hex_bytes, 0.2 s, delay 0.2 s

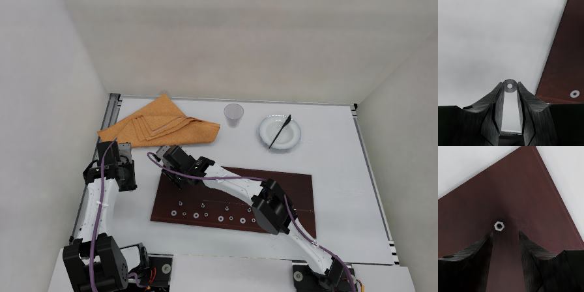R -156 955 429, -50 79 37, 58 -1 81, 31. L -315 887 370, -5 90 43, 99 0 12, 19. Camera 995, 0 86 51, 100 0 0

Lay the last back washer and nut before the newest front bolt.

7CA7FC8358047F980EA947F27C07D980E8017DDEFF
